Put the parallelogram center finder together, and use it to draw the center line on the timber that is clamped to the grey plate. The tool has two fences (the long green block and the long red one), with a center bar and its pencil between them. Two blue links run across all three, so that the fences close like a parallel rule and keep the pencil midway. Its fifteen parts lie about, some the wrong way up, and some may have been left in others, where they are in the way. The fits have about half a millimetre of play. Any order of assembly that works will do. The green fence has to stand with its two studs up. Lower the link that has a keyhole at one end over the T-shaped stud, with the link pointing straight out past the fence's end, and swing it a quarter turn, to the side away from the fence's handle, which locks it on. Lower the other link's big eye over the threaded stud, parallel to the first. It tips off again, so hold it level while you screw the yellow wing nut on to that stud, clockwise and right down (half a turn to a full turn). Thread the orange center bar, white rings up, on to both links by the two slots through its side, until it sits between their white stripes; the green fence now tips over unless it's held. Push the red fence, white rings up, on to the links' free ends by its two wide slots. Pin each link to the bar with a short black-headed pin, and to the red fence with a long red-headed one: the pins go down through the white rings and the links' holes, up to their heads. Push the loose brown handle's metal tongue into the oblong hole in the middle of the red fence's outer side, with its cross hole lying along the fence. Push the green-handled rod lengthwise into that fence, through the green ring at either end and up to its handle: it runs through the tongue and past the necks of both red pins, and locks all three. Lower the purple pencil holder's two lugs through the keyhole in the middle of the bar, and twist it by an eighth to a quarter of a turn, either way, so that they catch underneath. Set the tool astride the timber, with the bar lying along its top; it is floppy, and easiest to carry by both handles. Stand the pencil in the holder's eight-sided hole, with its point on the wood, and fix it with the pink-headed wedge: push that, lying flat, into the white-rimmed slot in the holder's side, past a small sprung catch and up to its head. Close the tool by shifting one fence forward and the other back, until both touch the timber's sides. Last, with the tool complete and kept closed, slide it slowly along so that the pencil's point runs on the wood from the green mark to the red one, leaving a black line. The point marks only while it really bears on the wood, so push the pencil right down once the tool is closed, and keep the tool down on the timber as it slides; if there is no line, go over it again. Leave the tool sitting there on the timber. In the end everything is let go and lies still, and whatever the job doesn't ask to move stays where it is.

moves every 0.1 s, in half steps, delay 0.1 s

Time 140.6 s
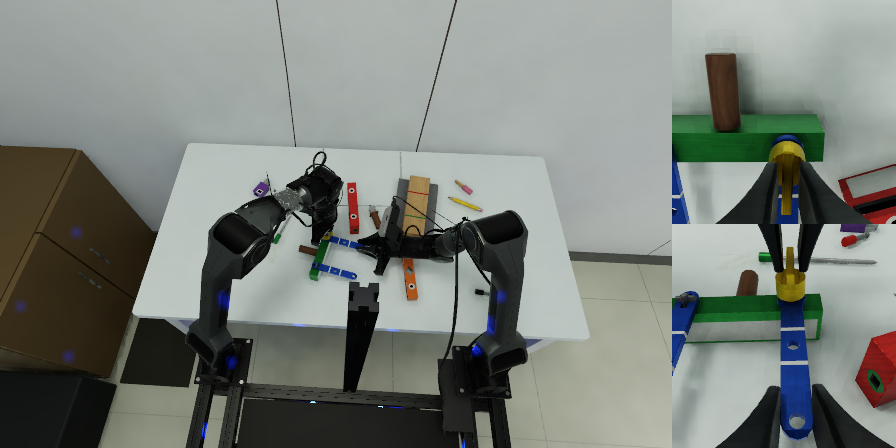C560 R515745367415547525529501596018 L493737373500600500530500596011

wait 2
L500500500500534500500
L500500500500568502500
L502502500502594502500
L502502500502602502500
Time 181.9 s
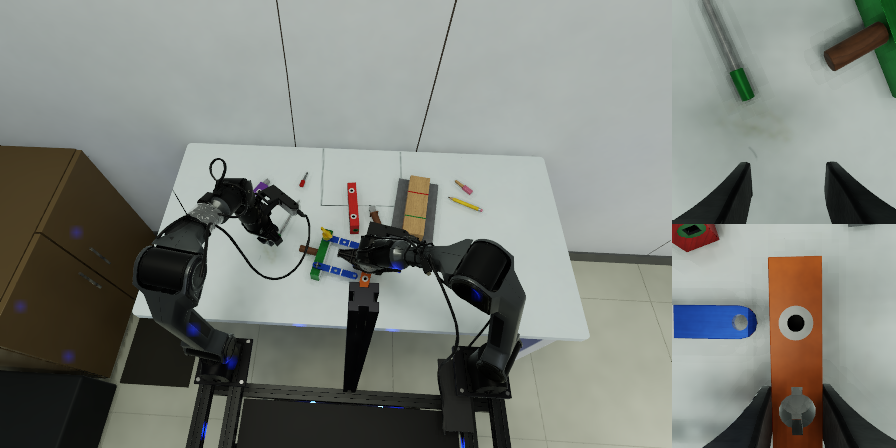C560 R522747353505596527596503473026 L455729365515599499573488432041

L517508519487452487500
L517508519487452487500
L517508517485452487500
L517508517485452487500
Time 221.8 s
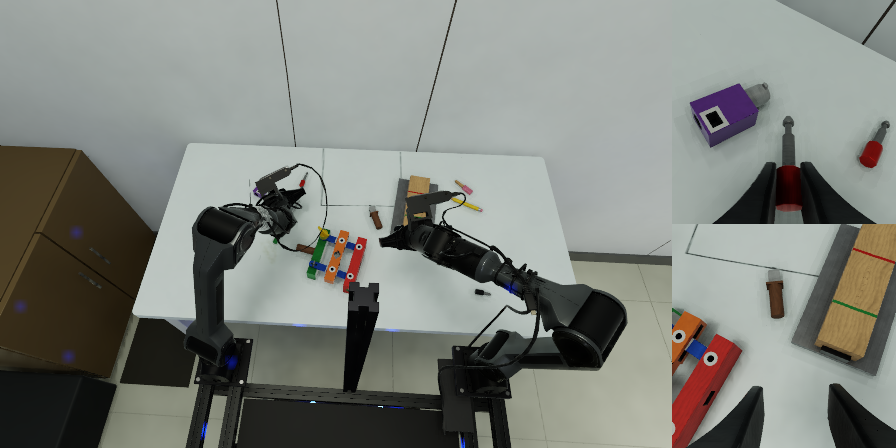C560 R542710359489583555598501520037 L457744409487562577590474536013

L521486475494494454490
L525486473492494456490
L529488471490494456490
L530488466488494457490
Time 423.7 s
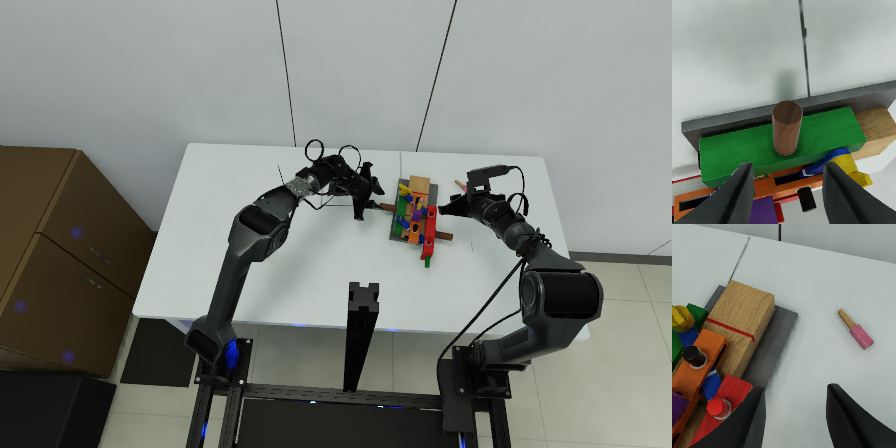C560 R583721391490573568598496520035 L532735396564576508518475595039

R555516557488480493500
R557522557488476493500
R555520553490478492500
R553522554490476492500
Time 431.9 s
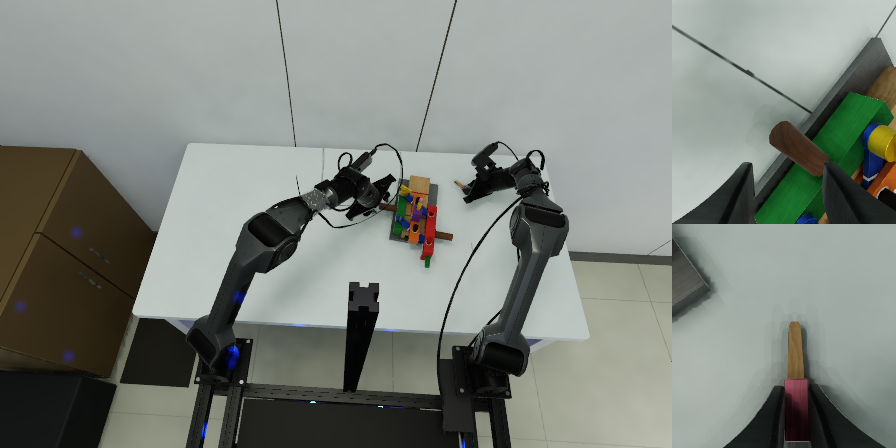C560 R601754420467587536575501567013 L531738395540588528575452545039

L502494504535534522500
L502492504535536524500
L504492504535536524500
L504492504533538522500
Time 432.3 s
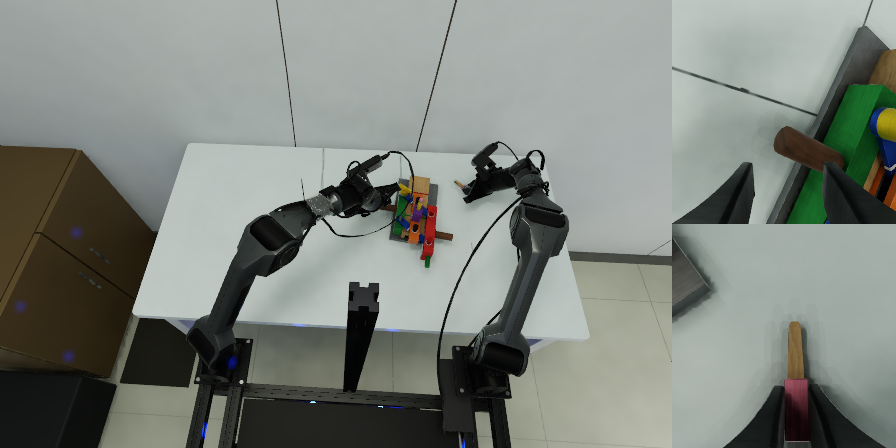C560 R601754420467587536575501567013 L531739395534588535587457524039

L504492504533538522500
L504492504533538522500
L506492502533538524500
L508492502531538525500
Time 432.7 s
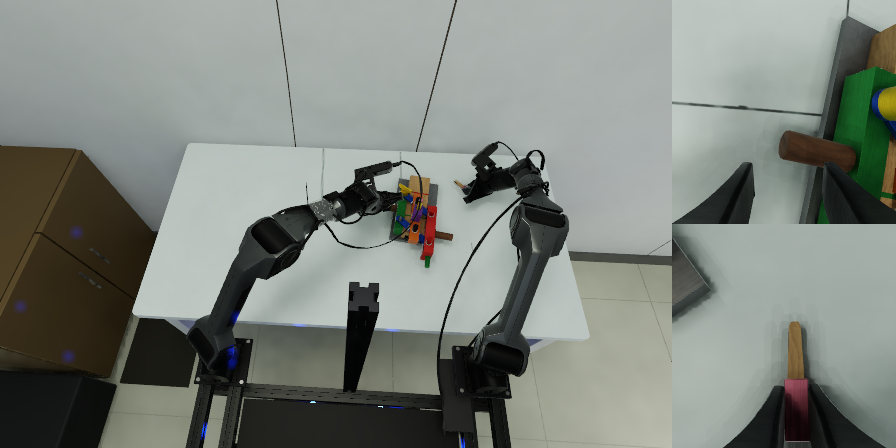C560 R601754420467587536575501567013 L530740395529586541595468500039

L508492502531538525500
L508492502529540523500
L508492500529540523500
L508492500529540525500
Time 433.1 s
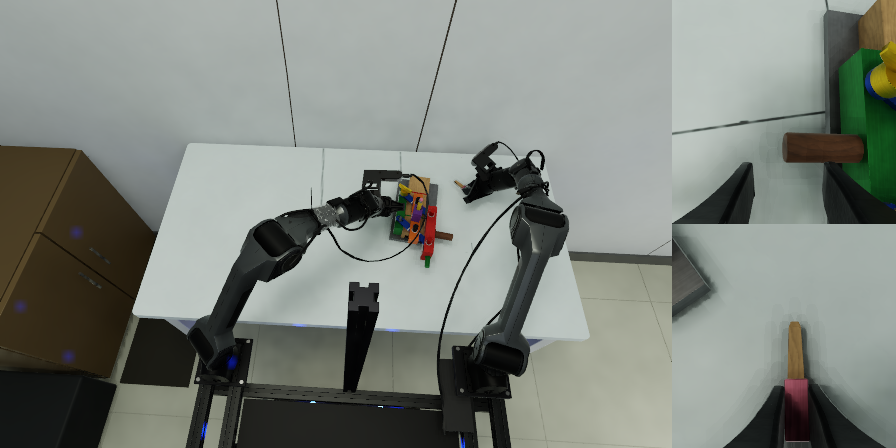C560 R601754420467587536575501567013 L530741395526584547596483478039

L508490500529540525500
L510490498529540525500
L510490498527540525500
L510492498527542523500
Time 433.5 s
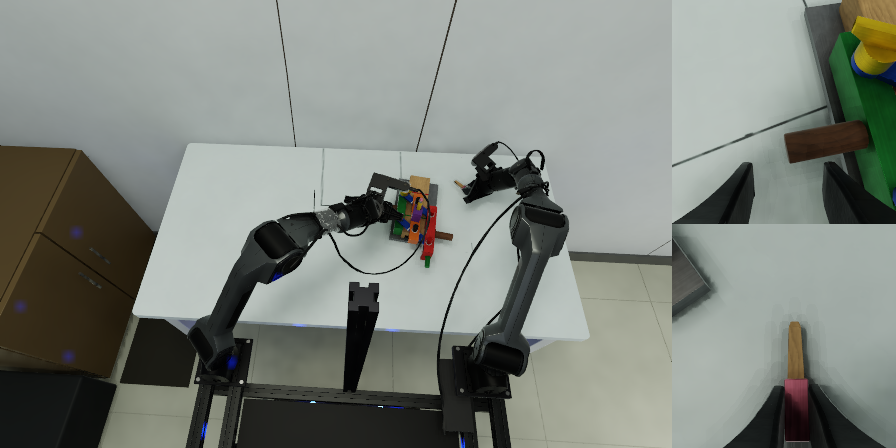C560 R601754420467587536575501567013 L530741395524581553591500459039

L510492498525542523500
L510492498525542525500
L510492496525542525500
L512492495525542525500
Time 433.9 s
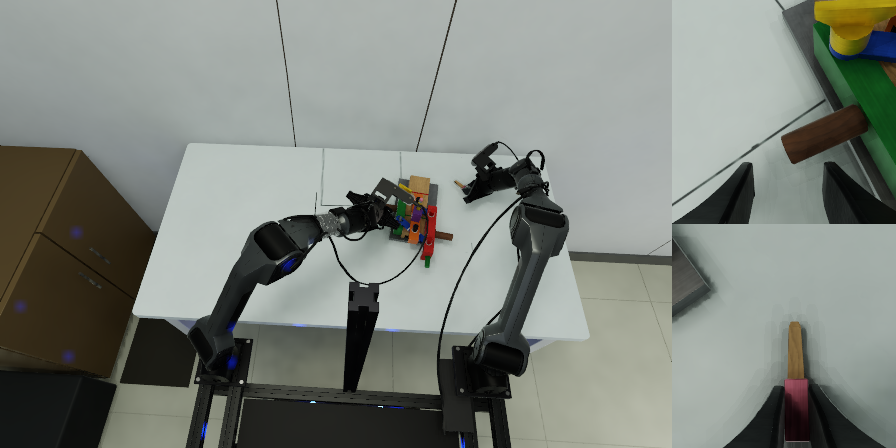C560 R601754420467587536575501567013 L529742396524578558579518442039

L512492495525542525500
L512492493523542525500
L512492493523542525500
L512492493523542525500
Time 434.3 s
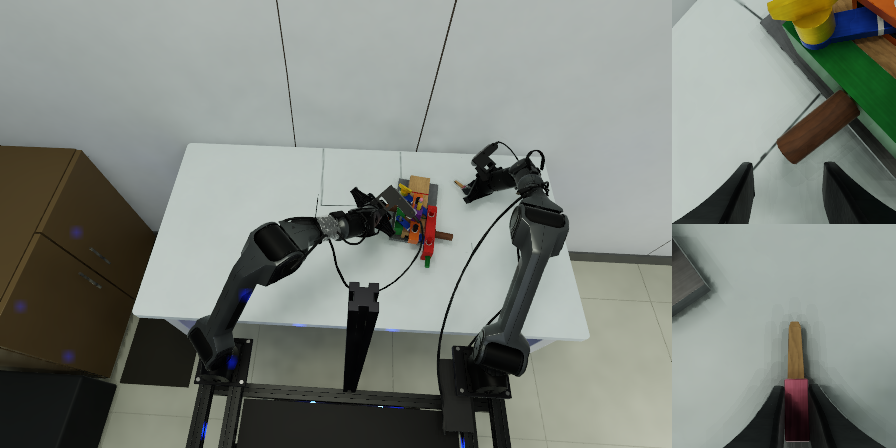C560 R601754420467587536575501567013 L530742396525575561562536431039

L510492494523542523500
L510494494521542525500
L510494494521542525500
L508494496521542525500
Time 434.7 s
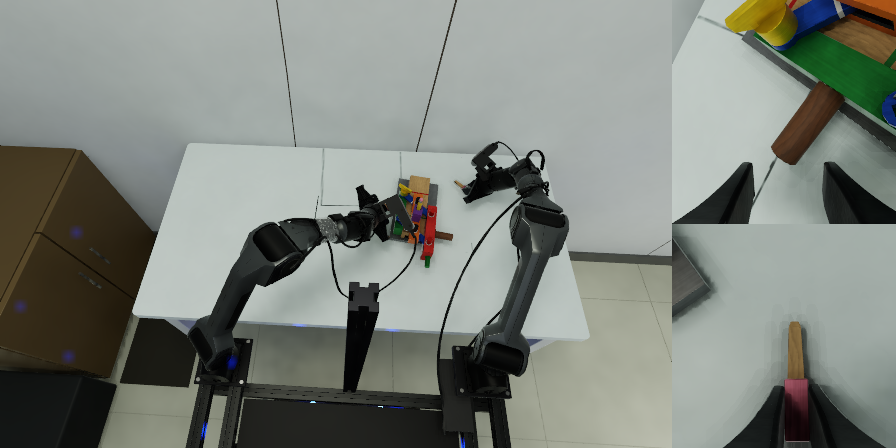C560 R601754420467587536575501567013 L530742396527572564541552425039

L508494496521542525500
L506494496521542525500
L504494498521542525500
L502494498521542525500
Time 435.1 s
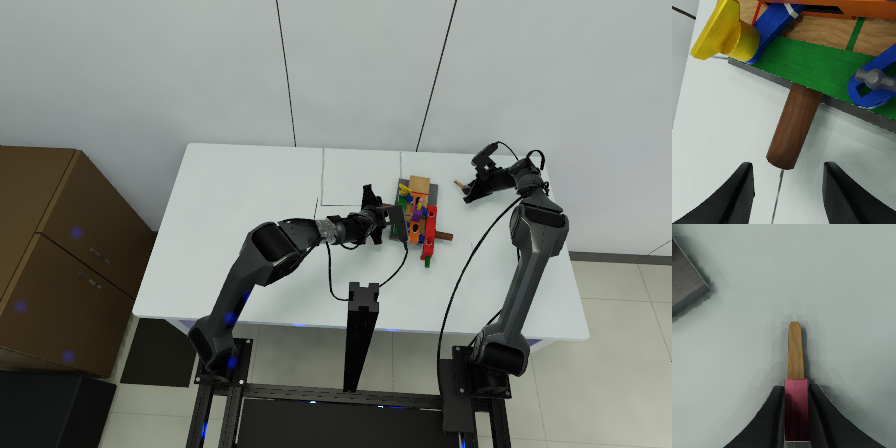C560 R601754420467587536575501567013 L531742395531569565516564425039

L502494498521540525500
L502494496521540525500
L502494496515528517500
L502494496506518510500
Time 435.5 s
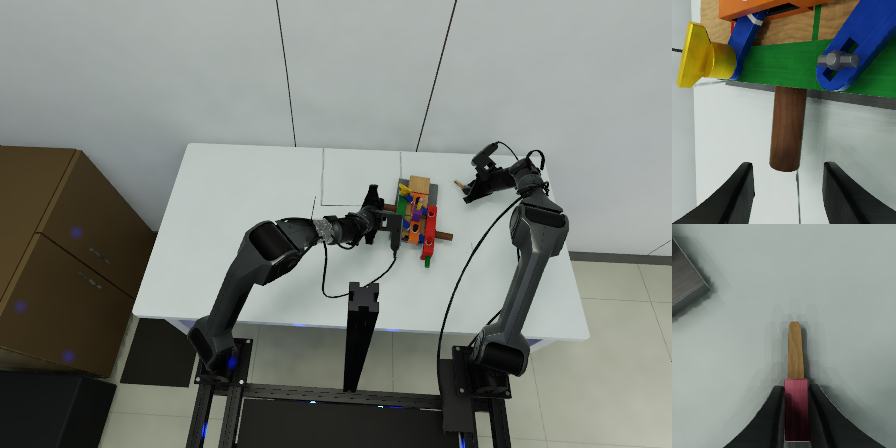C560 R601754420467587536575501567013 L531742396535567566492572431039

L502494496502510504500
L500494498502506500500
L500494498
L500496498
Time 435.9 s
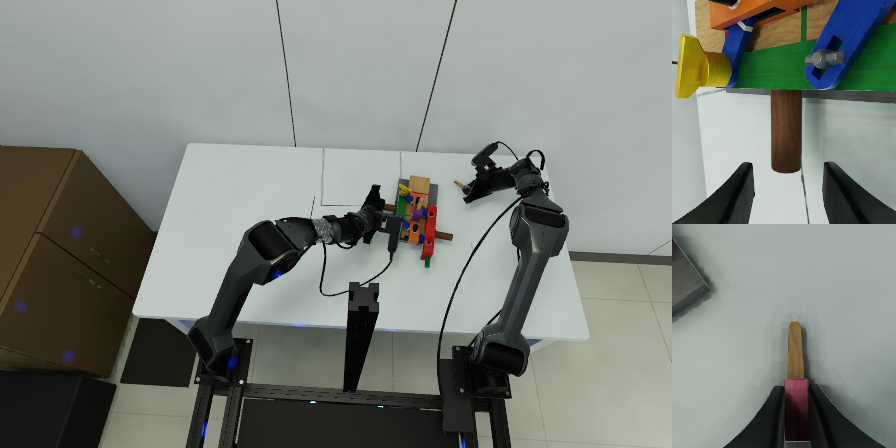C560 R601754420467587536575501567013 L531742396536566565486573433039

L500498496
L500498498
hold
hold
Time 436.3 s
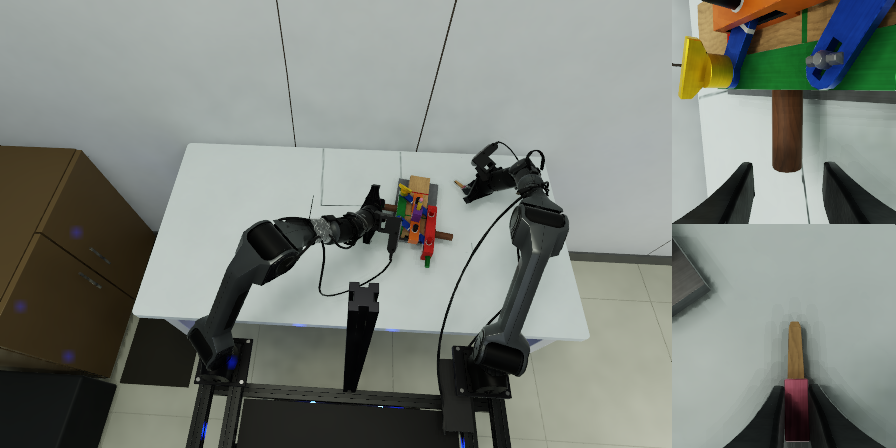C560 R601754420467587536575501567013 L531741395537566565486573433039

hold
hold
L506508508498500502500
L511514515
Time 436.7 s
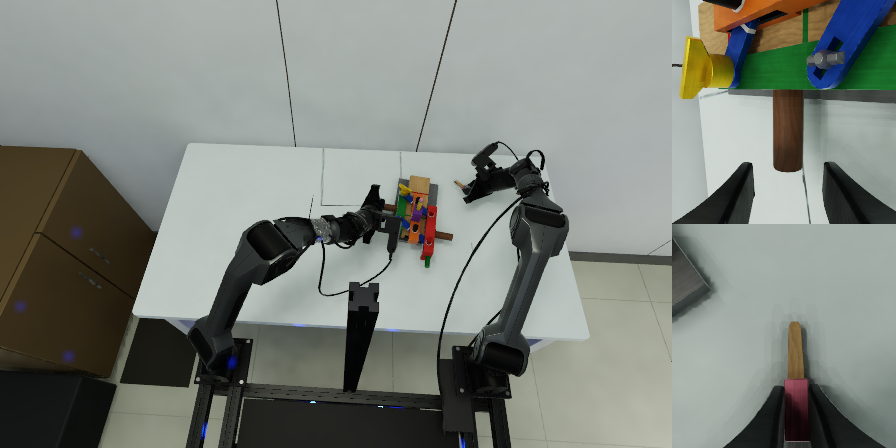C560 R601754420467587536575501567013 L531741395537566565486573434039

L513514515500498502500
L511518515
L511516514
L511514514
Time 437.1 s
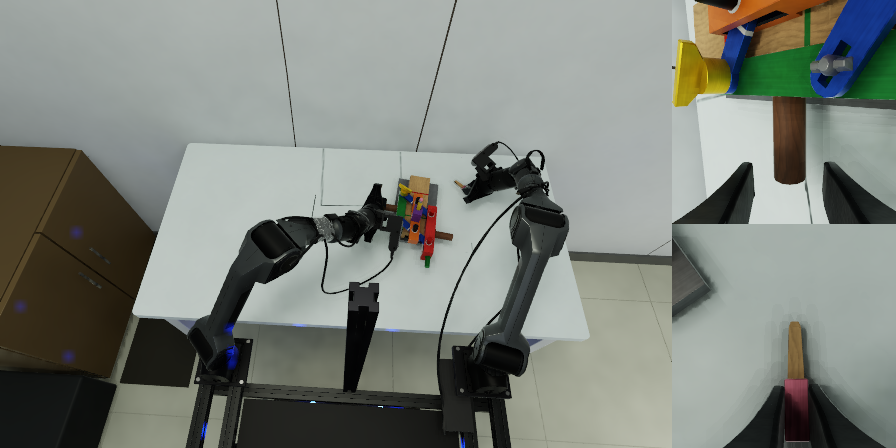C560 R601754420467587536575501567013 L533743397537566565485573434039

L509514514
L509514516
L507514514
L507514514
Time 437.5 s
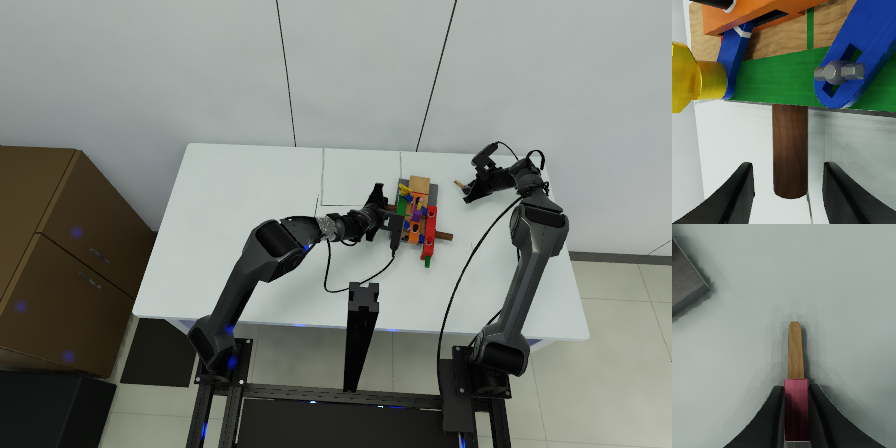C560 R601754420467587536575501567013 L534744399537566565485573434039

L504510510498500502493
L504506506498500502493
L504506504
L504504502
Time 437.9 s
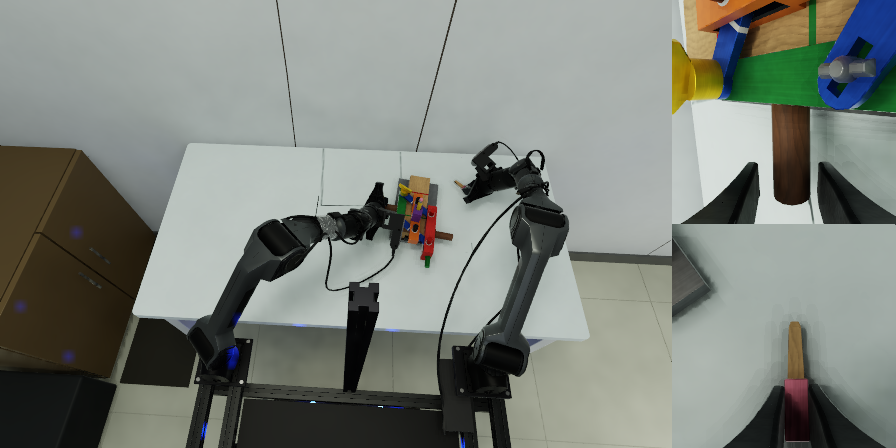C560 R601754420467587536575501567013 L534745400536567565484573433033

L504504502
L504504502
L502504502500498498467
L502504502500498500467
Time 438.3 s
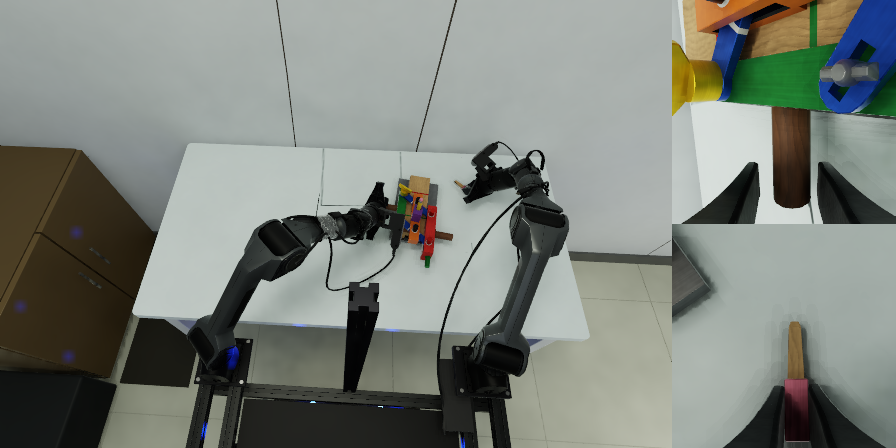C560 R601754420467587536575501567013 L534746400536567565485573433026

L502502500500498498481
L500500500502500500480
L502500500500500500480
hold
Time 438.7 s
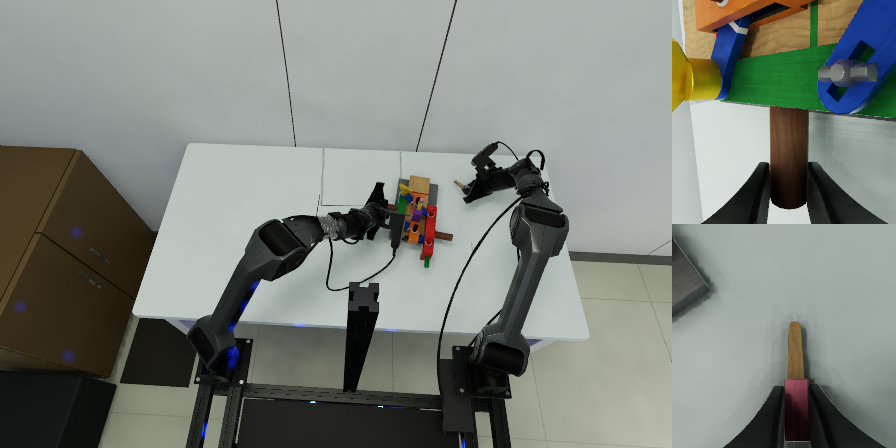C560 R601754420467587536575501567013 L534746401536567565485573433020

hold
hold
hold
R502472498
R504444496
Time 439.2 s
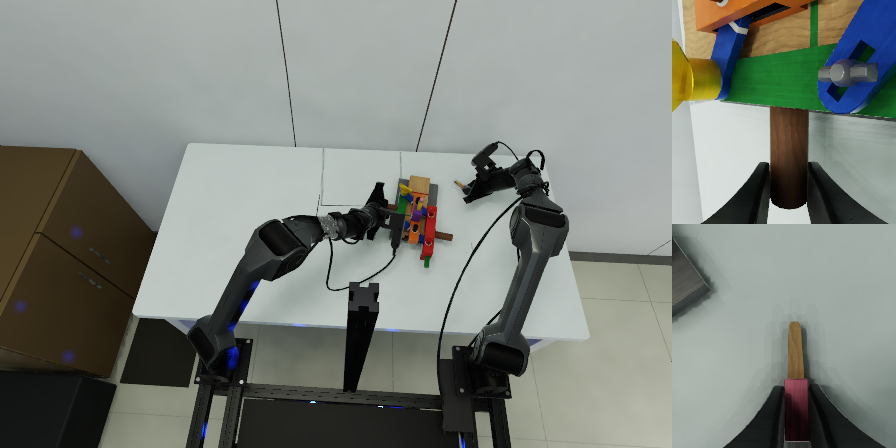C560 R601754420467587536574501567013 L534746401536567565485573433020

R500422462500492502490
R499414428500484500490
R496430412498480500490
R492450410498480500490
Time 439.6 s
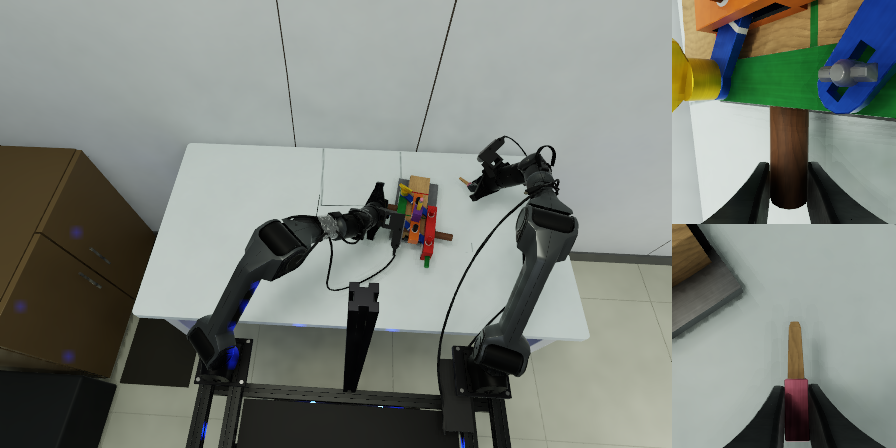C560 R602743414465587536572500570013 L534746401536567565485573433020

R486462415498482502490
R482468417498482502490
R478470417500482502490
R478470419500480502490
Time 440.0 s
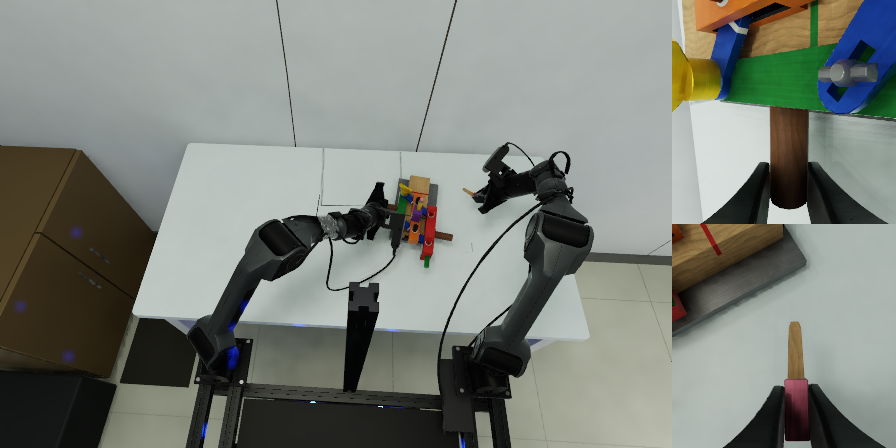C560 R600736399463587531564500576013 L534746401536567565485573433020

R472474419500478502490
R466476420498476502490
R462480420498476502490
R448484428498472502490
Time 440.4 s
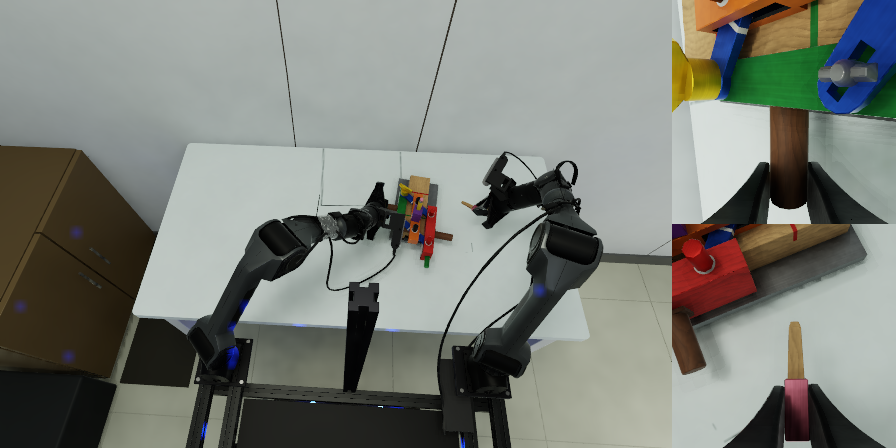C560 R596731386459587527555500583013 L534746401536567565485573433020

R435490437498468502490
R433494449498468502490
R429500473498468502490
R433504491498472500490
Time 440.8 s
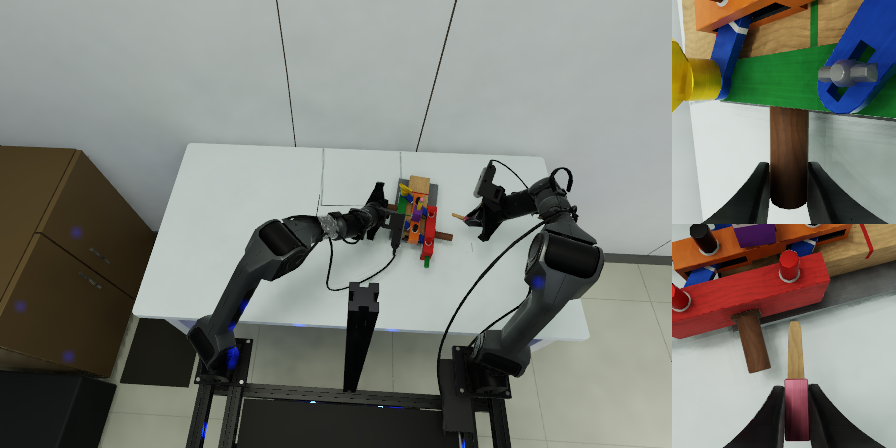C560 R587730377455587521542500591013 L534746401536567565485573433020

R440506503498478500490
R458504504498484500490
R468504510498488500490
R475504513498492500490
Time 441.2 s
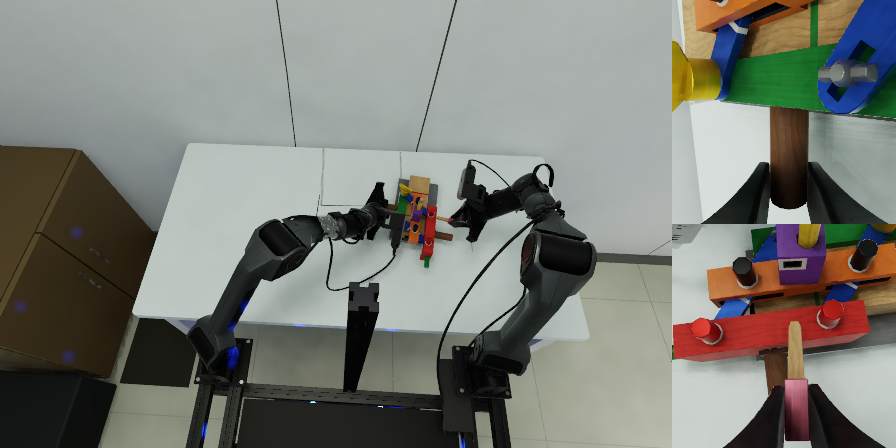C560 R578730377453587516531500595013 L534746401536567565485573433020

R477504513498494500490
R479504511498494500490
R484504509
R486504509
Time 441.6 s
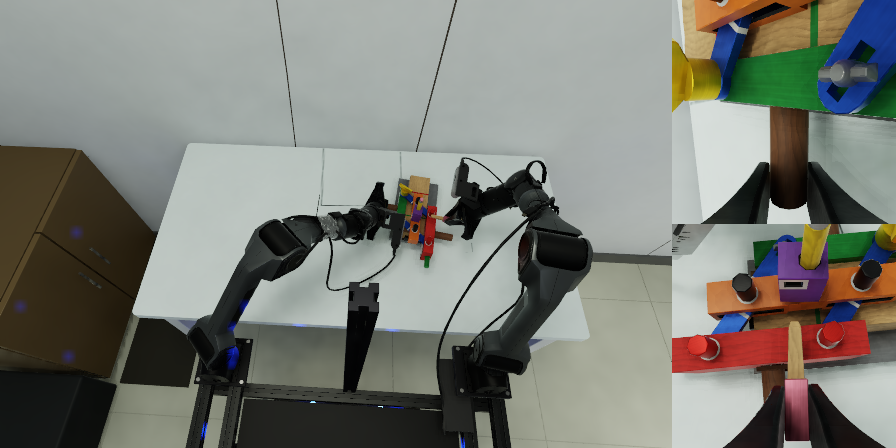C560 R575730379452587514528500596013 L534746401536567565485573433020

R484504509
R482502509
R484502509
R490502508
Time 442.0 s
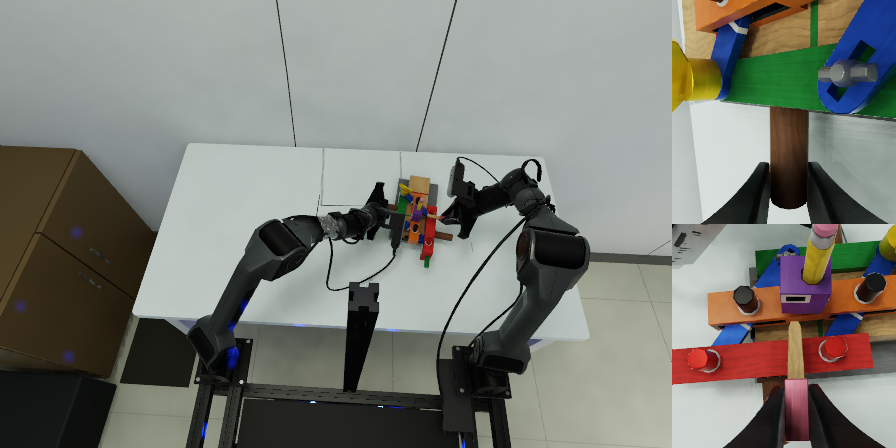C560 R572730379452587513527500596013 L534746401536567565485573433020

R494502508
R496502506
R498504506
R498504506
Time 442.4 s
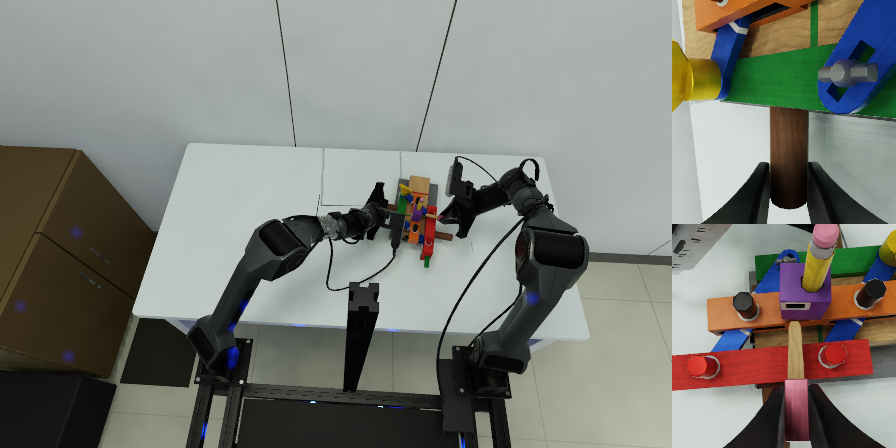C560 R572730379452587513527500596013 L534746401536567565485573433020

R498502506
R498502504
hold
hold
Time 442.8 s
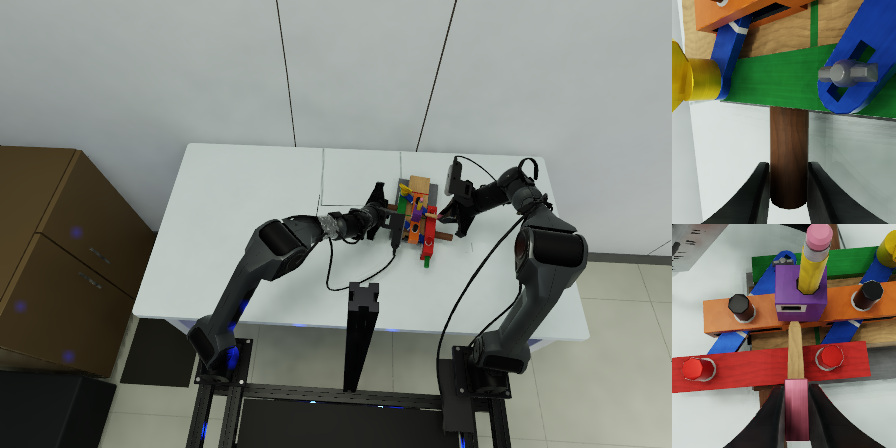C560 R571731380452587513528501596013 L534746401536567565485573433020

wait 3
R494500498500502500490
R488502499500506500490
R488502497500506500490
R492502494
R494498494
